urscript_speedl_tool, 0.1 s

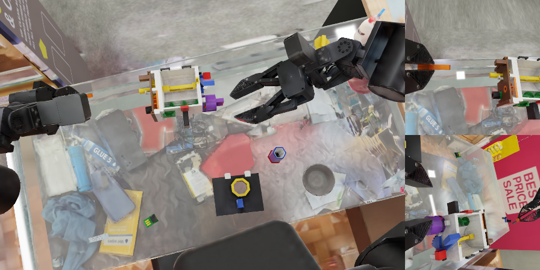R 78 845 237, -81 53 -23, -15 20 97, 48. L -272 810 243, 19 88 44, 17 41 -90, 8. Camera 961, 0 98 20, 100 0 0

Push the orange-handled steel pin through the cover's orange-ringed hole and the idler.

speedl(in_tool([-0.017, 0.015, 0.008, 0.01, 0.01, 0.04]), a=5) # right
rq_move(136) # right
speedl(in_tool([0.031, 0.031, 0.011, -0.47, 0.19, -0.52]), a=5) # left
rq_move(255) # left
